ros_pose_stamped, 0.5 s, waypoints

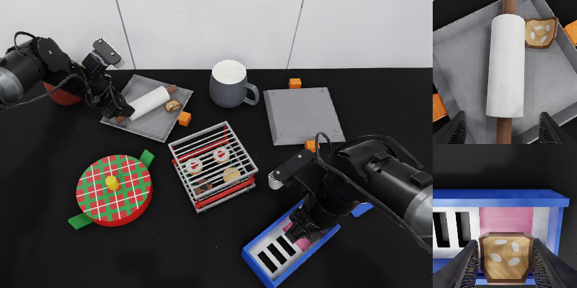R 228 -197 66, 7 6 -100, 63 -78 0, 40. L 501 178 68, 32 -38 -87, -76 -65 0, 58. Camera 16 -37 628, 56 0 -83, 1 -100 0
right_pose: {position: {x: 0.2284, y: -0.1966, z: 0.0662}, orientation: {x: -0.942, y: -0.333, z: -0.043, w: 0.017}}
right_gripper: {position: 0.0400}
left_pose: {position: {x: 0.5009, y: 0.1779, z: 0.0682}, orientation: {x: 0.876, y: -0.406, z: 0.235, w: 0.108}}
left_gripper: {position: 0.0577}

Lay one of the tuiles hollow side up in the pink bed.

right_pose: {position: {x: 0.2289, y: -0.1976, z: 0.0399}, orientation: {x: -0.941, y: -0.332, z: -0.062, w: 0.029}}
right_gripper: {position: 0.0386}
left_pose: {position: {x: 0.5114, y: 0.1625, z: 0.0395}, orientation: {x: 0.873, y: -0.415, z: 0.234, w: 0.111}}
left_gripper: {position: 0.0583}
